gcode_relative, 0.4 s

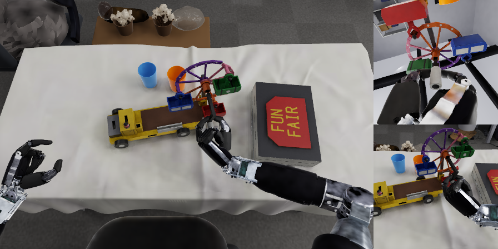R 417 -92 154, 95 12 30, -18 96 19, 9, tips 28 26 141, 16 57 138, 2 26 75, -14 30 76, -32 34 79. L 313 308 171, 45 -89 13, 80 46 39, 43, tips -16 16 142, -6 82 138, 6 33 70, 22 35 69, 39 39 69. Camera 112 -23 772, 42 0 -91, -1 -100 0

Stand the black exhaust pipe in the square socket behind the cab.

T1 G91 G1 X-8.2 Y2.6 Z5.9 A-1.3 B3.1 C1.7 S0.0
T2 G91 G1 X0.0 Y0.0 Z0.0 A0.0 B0.0 C0.0 S50.5
